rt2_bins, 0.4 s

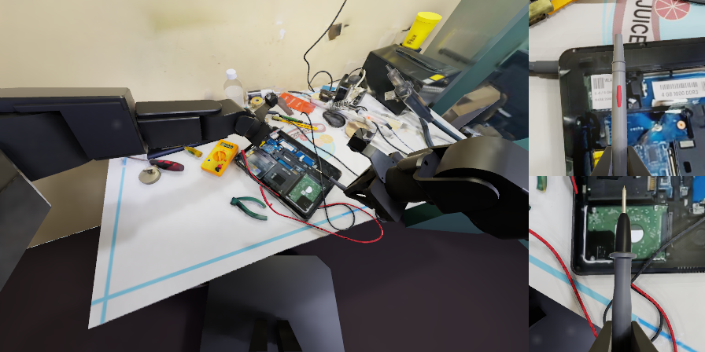R 365 -149 156, 29 32 -90, 73 -68 -1, 10. L 609 25 58, 38 -46 -81, -76 -65 1, 9. Base. Camera 220 26 470, 50 1 -86, 0 -100 -1

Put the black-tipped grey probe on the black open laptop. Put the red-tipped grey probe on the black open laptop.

0 128 128 128 128 128 128 255 129 127 119 127 127 129 255 128 128 128
